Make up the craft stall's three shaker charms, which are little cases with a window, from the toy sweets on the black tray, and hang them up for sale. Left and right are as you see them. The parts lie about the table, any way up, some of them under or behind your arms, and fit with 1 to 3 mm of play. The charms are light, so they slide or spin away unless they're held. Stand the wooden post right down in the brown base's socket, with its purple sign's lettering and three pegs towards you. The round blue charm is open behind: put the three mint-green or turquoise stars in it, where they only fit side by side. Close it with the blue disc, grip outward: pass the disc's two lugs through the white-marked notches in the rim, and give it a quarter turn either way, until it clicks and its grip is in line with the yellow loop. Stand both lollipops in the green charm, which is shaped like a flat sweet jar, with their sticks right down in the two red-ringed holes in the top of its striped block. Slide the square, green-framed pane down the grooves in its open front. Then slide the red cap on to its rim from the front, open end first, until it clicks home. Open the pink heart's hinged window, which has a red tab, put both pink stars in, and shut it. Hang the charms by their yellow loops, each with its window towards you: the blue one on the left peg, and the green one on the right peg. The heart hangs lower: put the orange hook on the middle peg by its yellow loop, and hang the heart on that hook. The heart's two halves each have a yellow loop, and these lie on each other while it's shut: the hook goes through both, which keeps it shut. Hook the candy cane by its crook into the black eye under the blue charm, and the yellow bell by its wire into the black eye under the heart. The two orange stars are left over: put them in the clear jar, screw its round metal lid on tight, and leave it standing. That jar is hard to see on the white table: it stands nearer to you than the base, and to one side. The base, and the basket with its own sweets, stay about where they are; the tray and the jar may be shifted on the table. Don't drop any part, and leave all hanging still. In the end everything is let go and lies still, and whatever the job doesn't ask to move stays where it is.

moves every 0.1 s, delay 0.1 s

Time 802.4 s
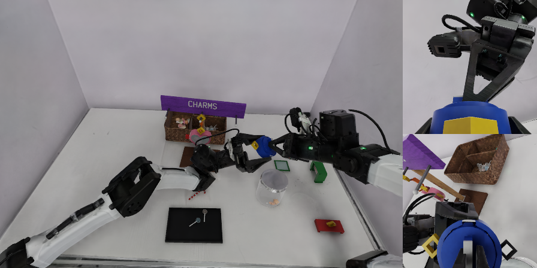C542 R555619375440550563578553532008 L554620374587452494513534407068

R499500497498502494493 L499498499
R499500498498501495494 L499498499
R500500498498501497494
R499500497498501497493
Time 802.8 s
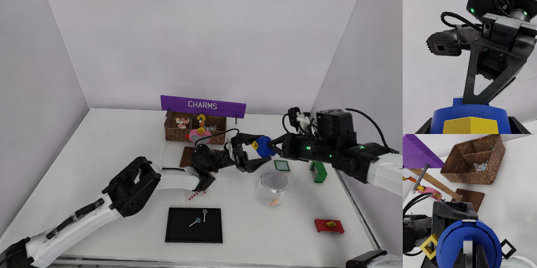C542 R554619375443552564581550531008 L554620374587451494513534407068

R499499497498501498494
R499499497498501498494
R499500497498500498494
R500501498
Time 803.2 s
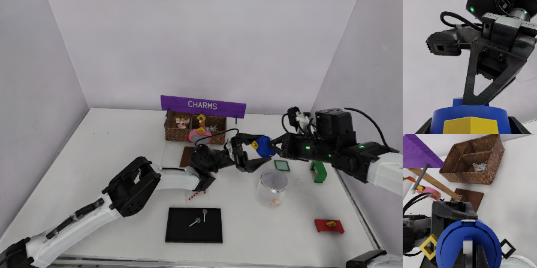C542 R554618374444553564582549531008 L554620374587451494513535407068

R500502498
R500502498
R500502499
R500502499 L500502501
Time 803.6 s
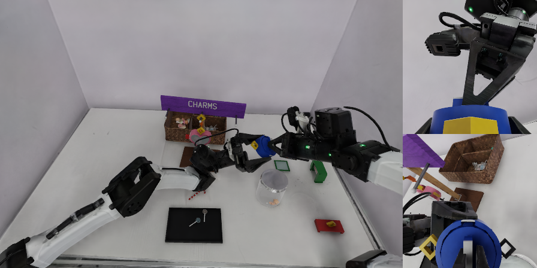C542 R554618374445554564582549530008 L554620374587451493513535407068

R500502499
R500502499
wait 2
R499502501501498499493
R498501502503497498494
R499501503505495498494
R500500503507493497494
R500499503508491498494
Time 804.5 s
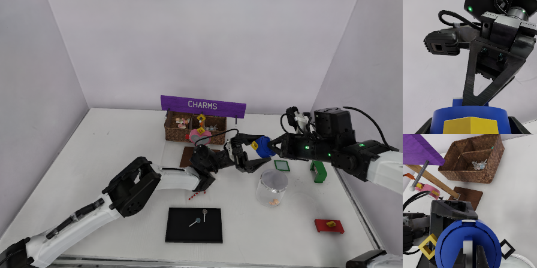C542 R554619374445554563583546533008 L554620374587451493513535407068

R499499502508489498494
R498499502509489499493
R499499502509488498493
R499500501510488498494
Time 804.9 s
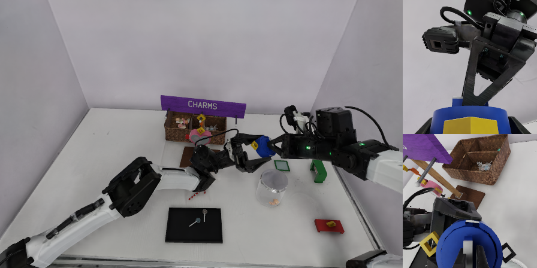C542 R554618374441552561580542542008 L554620374587451494514535407068

R499500501510487498494
R499500500510487498494 L501500498
R498499500510487498494 L501500498
R498499500508490499494 L501500498
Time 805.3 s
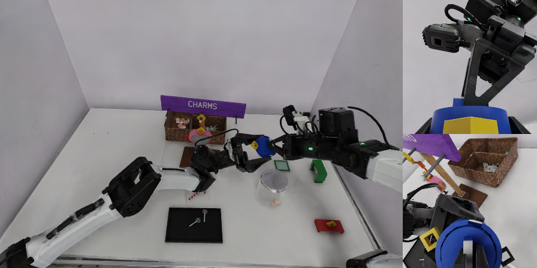C542 R554618375436551558577536553008 L554620374587450495515534407068

R498499500506493500494 L501500498
R498499500505496501494 L501500498
R499499501504497502494
R499499501503497502494
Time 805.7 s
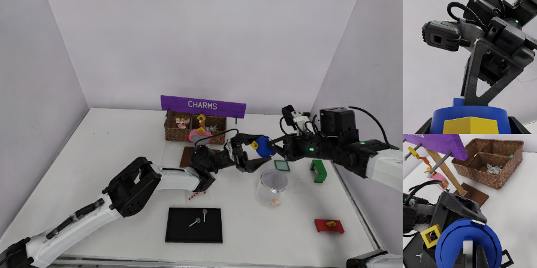C542 R554619374435550557575533557008 L554620374587450495514534407068

R499499501503498502494
R499499501503498502493
hold
R499498501
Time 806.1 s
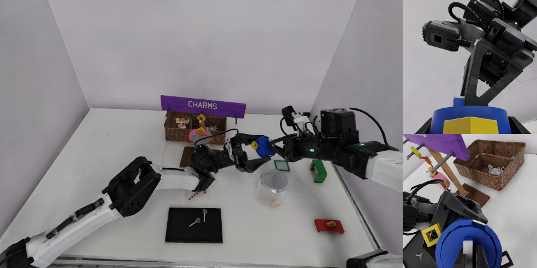C542 R554619374433548557574533559008 L553620374587451494513535407068

R499498501
R499498501 L500498500
R499498501 L500498500
R499498501 L500498500
R500497500504494498494 L500498500
R500497500508487496494
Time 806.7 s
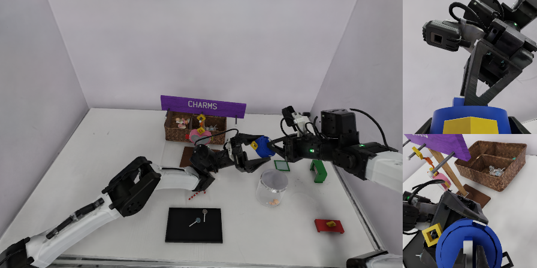C542 R553619374432547556573533560008 L553620374587451494513535407068

R500497500512482494493 L500498500
R499496500514478493494 L500498500
R497494499516477493494 L499497499
R497493498516476492494 L499496499
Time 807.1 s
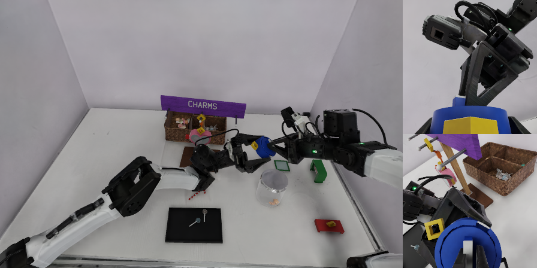C542 R554619375425545549562522575008 L554621375588452494513534407068

R497493497516476492494 L499496498
R497493497516475492494 L499496498
R497494496515475492494 L499497498
R498494496515475492493 L500497498
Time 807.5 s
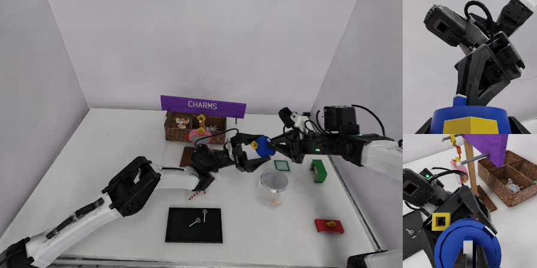C542 R553619375418543538544506589008 L553621375587452495513534407068

R498494495515475492494 L500498497
R498495494515475492494 L500499496
R499497493515475492493 L501500496
R499498492515476492493 L502502496
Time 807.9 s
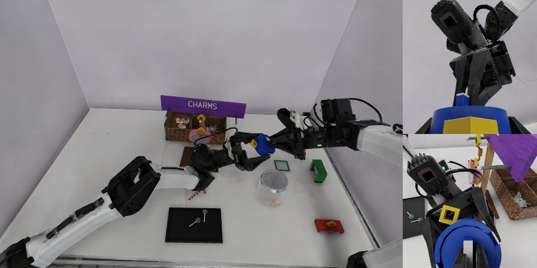C542 R553618376413544524522490597008 L553620376587450496515534407068

R500499492515476492494 L502502496
R500499492515476492493 L502502496
R499499491515475492493 L502502497
R498499490515475492493 L502502497
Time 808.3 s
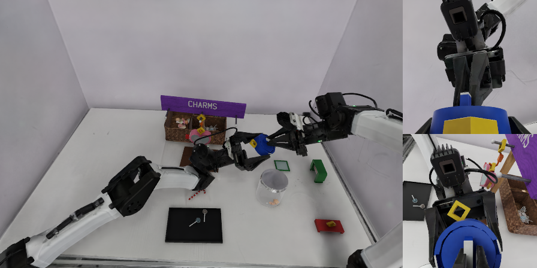C542 R553618375412546513502476597008 L553619376587450496515534407068

R498499490510481494493 L502502496
R499499490506488496493 L502502496
R500499492502494497493 L502502497
R500498493500497498494 L502502498
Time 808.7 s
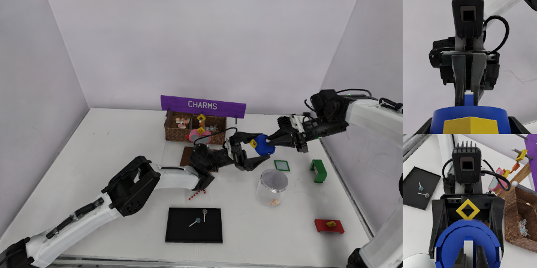C542 R553618375413549504485465592008 L553620375587451494514535407068

R500498495498498498494 L502501499
R500497496498499498494
R500498497
R499498498 L501501502
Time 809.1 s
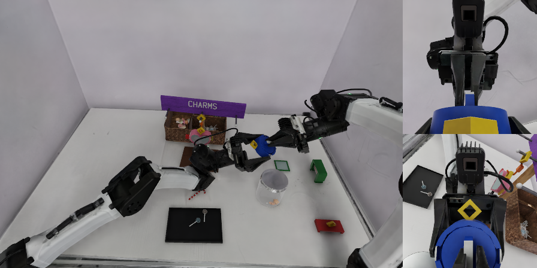C542 R553618374414550503483465592008 L553619374587450493513535407068

R499498499 L500502503
L500502503
L500502503
L500502503
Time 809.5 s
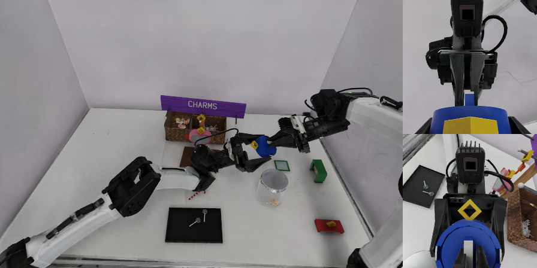C542 R553618373414551503483466592008 L553619374587450493513535407068

L500502503
L500502503
R499499500500500501523 L500502503
R499499500500500501523 L500502503
R499499500500500501520 L500502502
L498501504
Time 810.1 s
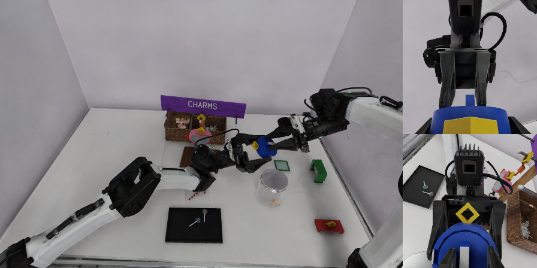C542 R552617373414551502482465592030 L554620373587451493512535407068

L497500504
L497500504
L497500504
L498500504
L498500504
L498500503
L498500503
L498500503
L498500503
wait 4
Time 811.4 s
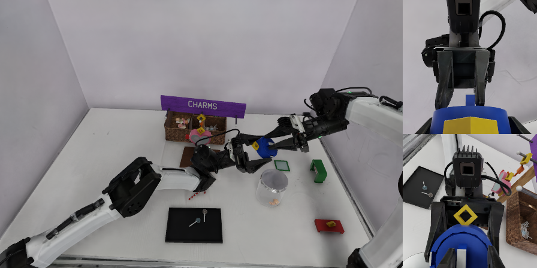C542 R552617373414550502482465592030 L554620373587451493512535407068

hold
R500502499
hold
R510494498
R519486497
R526479495
R528471496
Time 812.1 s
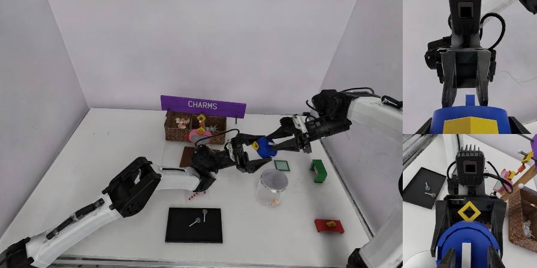C542 R555616373414550502483467593030 L554620373587451493512535407068

R518478495
R509487494
R502494494
R501495497
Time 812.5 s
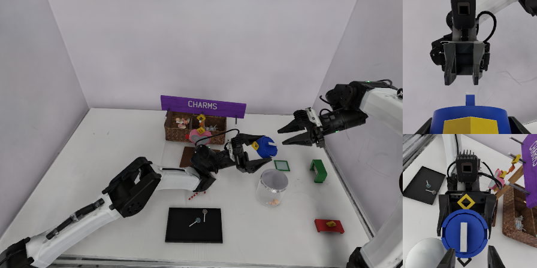C542 R561611372414551503483467593030 L554620373587451493512535407068

R501494500
R501494501
R500494502
R501496501
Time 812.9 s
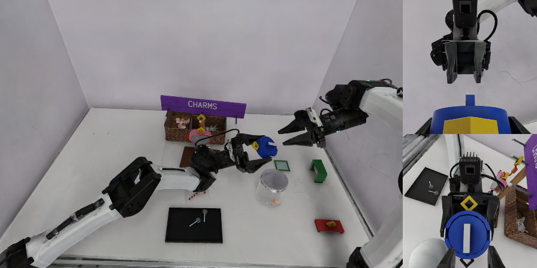C542 R561610372414550502482466592030 L554620373587451493512535407068

R501498501
hold
hold
hold
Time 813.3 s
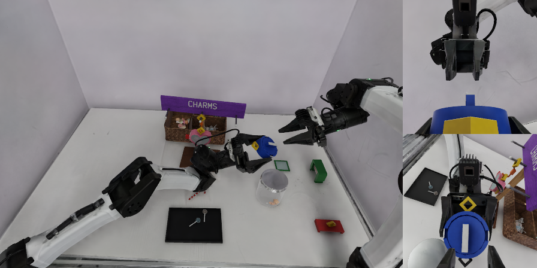C542 R561610372414550502482465592030 L554620373587451493512535407068

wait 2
L490501495495495502490
L480502490490489504490
L469498486487484505490
L462481486491480501490
L462475485493479499490
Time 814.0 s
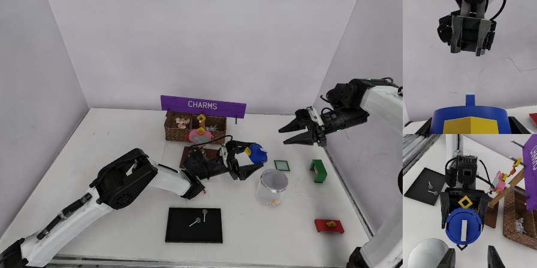C542 R561610372414550502482465592030 L546626372592463512521521405068

L463480487493479500490
L464490491491479502490
L464497495490479504490
L464499497489478505490
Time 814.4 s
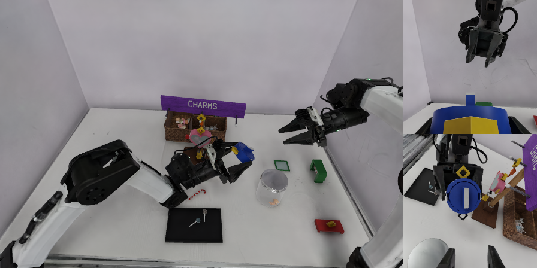C542 R561610372414550502482465592030 L533621368588469535540512409068

L465499499489479506490
L465501501488479507490
L466504503487480508490
L466509505485480509490
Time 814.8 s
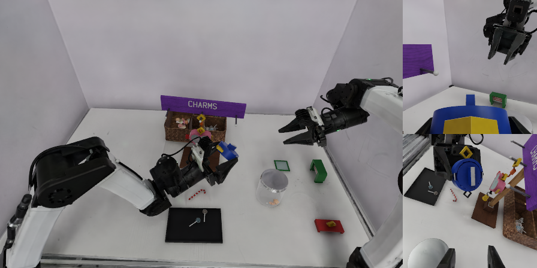C542 R561610372414550502482465592030 L521618368580478556559504419068

L467513507484480510490
L466516510483480510490
L464518513482480510490
L464520515482480511490
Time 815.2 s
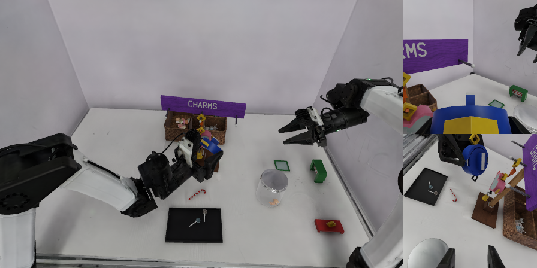C542 R561610372414550502482465592030 L509616371566491575575498434068

L464522515481481511490
L464523517481481512490
L463526518480481512490
L462527521480481512490
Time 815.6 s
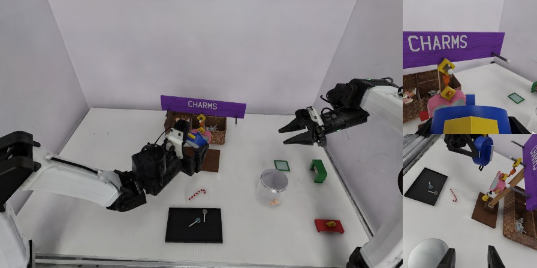C542 R561610372414550502482465592030 L499615374553505585585495448068

L462524524480480512490
L466517524481481510490
L472509522484484508490
L477507518487486506490
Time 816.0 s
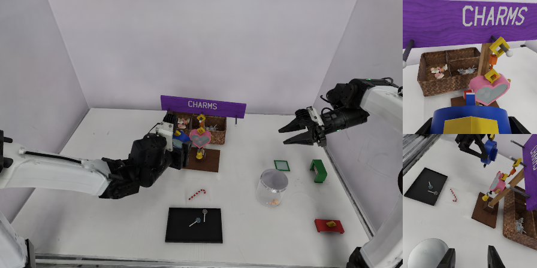C542 R561610372414550502482465592030 L484620382531526591595497469068

L486508511490491505490
L490508509491493504490
L493506508493494504490
L493502510494494503490
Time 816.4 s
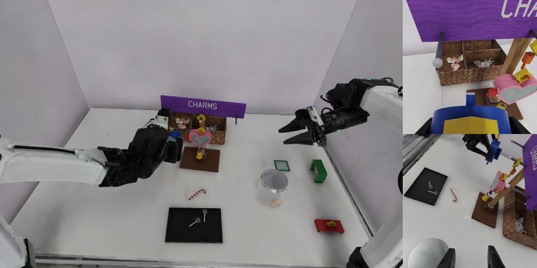C542 R561610372414550502482465592030 L479622384521536591598499478068

L494500510495495502490
L496500510495495501490
L496501509496496501490
L497500509496496501490
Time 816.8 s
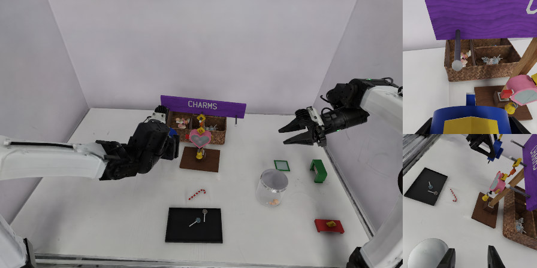C542 R561610372414550502482465592030 L476622386516539591598500483068

L497501509496496502490
L500500508497497501490
L503500506
L505502505
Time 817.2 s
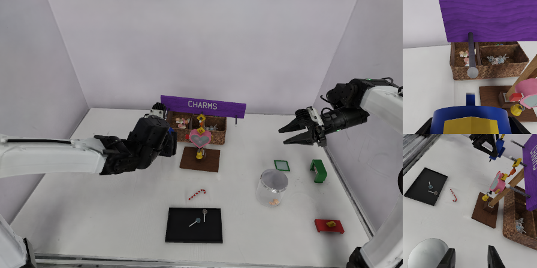C542 R561610372414550502482465592030 L473622387512542590599501486068

L506502505
L506501505
L506501505
L506502505
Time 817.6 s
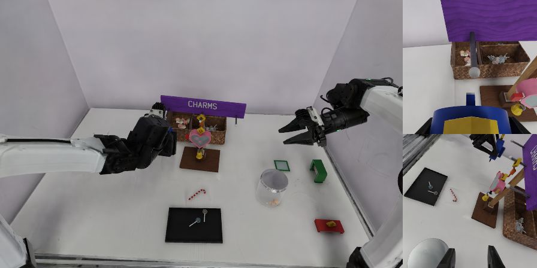C542 R561610372414550502482465592030 L474621388512542590599500486068

L504506504
L502510502
L501508501
L500503500
